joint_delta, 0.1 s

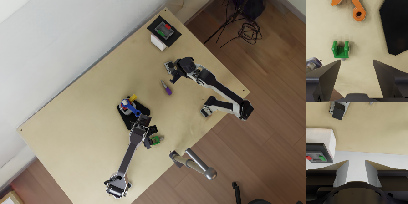R joints 12 60 58 -43 1 2, 300 -295 222, 70 11 -71, -15 99 0, 31. L joints -62 98 78 -62 10 49, 129 33 112, -9 -20 -98, 92 -38 0, 66. Camera 44 72 1495, 14 -13 -98, -66 -75 0

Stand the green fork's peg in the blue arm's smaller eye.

R500500500500500500501 L467493444553494466501
